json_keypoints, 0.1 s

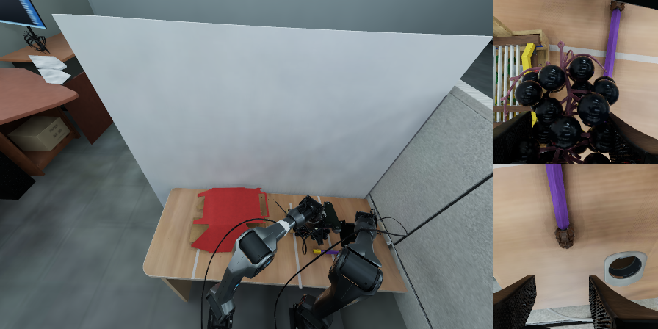R 248 -397 97, 0 -33 -94, 100 -9 3, 47. L 287 -202 133, 13 -33 -94, -98 -18 -7, 63. Camera -120 79 924, 69 3 -72, 8 -100 3
{"right": {"points": [248.0, -356.7, 209.8, 214.9, -393.8, 95.6, 281.8, -399.8, 97.9]}, "left": {"points": [272.3, -162.4, 245.0, 246.5, -209.6, 129.8, 328.4, -194.7, 135.6]}}

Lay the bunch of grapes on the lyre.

{"right": {"points": [249.5, -364.6, 200.1, 216.7, -404.0, 86.6, 283.9, -406.0, 87.8]}, "left": {"points": [279.9, -178.9, 227.4, 265.8, -226.0, 113.9, 324.1, -214.4, 117.5]}}
